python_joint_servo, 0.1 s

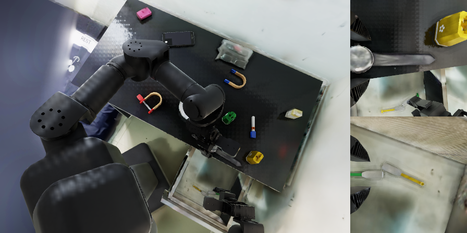R joints -18 -54 39 -100 32 -22 82, 308 -252 -164, -16 12 -98, 63 78 -1, 39. L joints -77 30 -76 -108 108 72 35, 391 -33 16, 19 -38 -90, -90 -44 0, 61. Camera 228 19 808, 11 19 -98, 87 -49 0
right.servo_j([-0.311, -0.935, 0.685, -1.750, 0.563, -0.380, 1.429])
right.gripper.move(0.039)
left.servo_j([-1.340, 0.525, -1.322, -1.878, 1.887, 1.255, 0.619])
left.gripper.move(0.061)

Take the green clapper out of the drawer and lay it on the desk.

right.servo_j([-0.306, -0.917, 0.699, -1.715, 0.586, -0.385, 1.402])
right.gripper.move(0.040)
left.gripper.move(0.062)
